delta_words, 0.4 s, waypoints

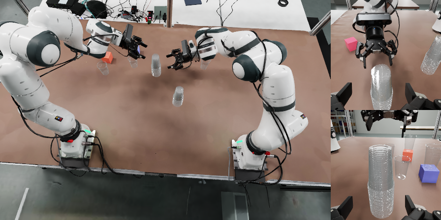R 22 1005 784, -93 35 -8, -9 -1 100, 89. L -111 907 782, 84 53 -8, -9 0 -100, 90. Camera 1124, 1 92 39, 100 -1 0

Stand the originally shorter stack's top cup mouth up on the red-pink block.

R left 6 down 18 away 2 tipnear 1 ccw 3 open 1 L right 1 down 1 away 1 tipaway 0 close 1
